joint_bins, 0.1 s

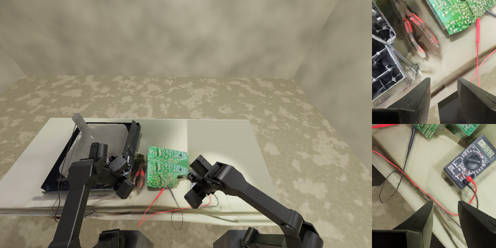R joints 49 77 72 -66 1 4, 193 -67 187, 23 23 -95, 70 -72 0, 22. L joints 7 66 69 -79 13 40, 215 267 205, 26 -19 -95, -56 -83 1, 24. Camera -68 11 884, 67 -2 -74, -1 -100 2

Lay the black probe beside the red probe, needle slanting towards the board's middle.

done
